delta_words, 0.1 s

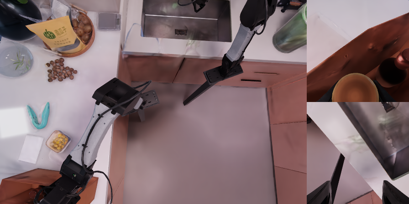R 263 733 641, 1 100 0, 60 -1 80, 56. L -320 672 -241, -55 60 -58, -72 1 69, 34. Camera 1036, 4 98 19, 100 -4 0

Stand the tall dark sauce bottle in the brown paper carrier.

R right 0 open 1 L right 2 down 9 away 3 tipaway 2 tipright 1 close 34
